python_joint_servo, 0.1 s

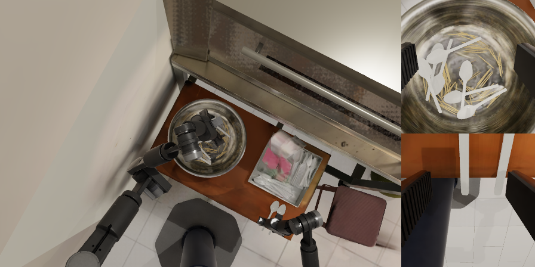R joints -57 85 54 -94 35 126 46, 339 -161 33, -21 -1 -98, 0 -100 1, 58. L joints -139 -92 116 -98 -30 119 -9, 601 234 263, 26 -25 -93, -57 -82 6, 73. Camera 453 240 1517, 8 3 -100, 46 -89 1
right.servo_j([-0.997, 1.478, 0.941, -1.643, 0.604, 2.201, 0.810])
right.gripper.move(0.058)
left.servo_j([-2.422, -1.602, 2.030, -1.713, -0.524, 2.082, -0.162])
left.gripper.move(0.073)

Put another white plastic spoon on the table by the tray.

right.servo_j([-0.973, 1.475, 0.946, -1.647, 0.639, 2.217, 0.826])
right.gripper.move(0.075)
left.gripper.move(0.075)
